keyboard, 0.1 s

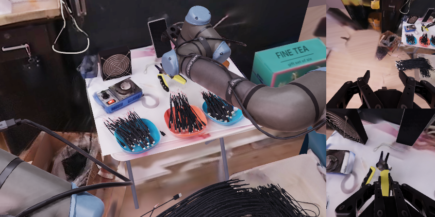R 43 947 1219, -24 94 26, 74 0 68, 27. L -270 580 376, -21 89 41, 88 -2 48, 87. Camera 998, 0 68 73, 100 0 0

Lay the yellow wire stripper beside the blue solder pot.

R> f6 x27
